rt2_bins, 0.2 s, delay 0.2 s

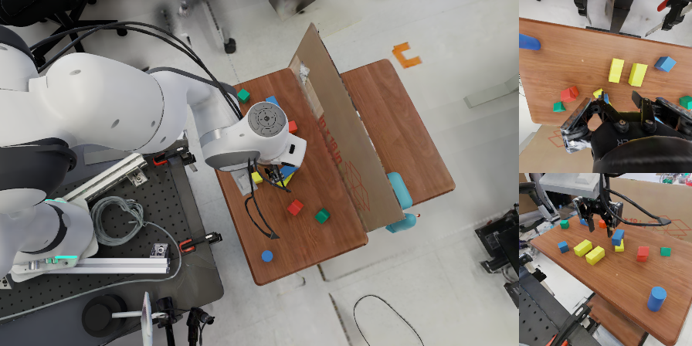R 552 11 81, 2 2 -100, -19 98 1, 64. Camera 447 -238 1029, 8 24 -97, 95 -31 0

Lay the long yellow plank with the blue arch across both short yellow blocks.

0 148 129 119 127 129 156 69
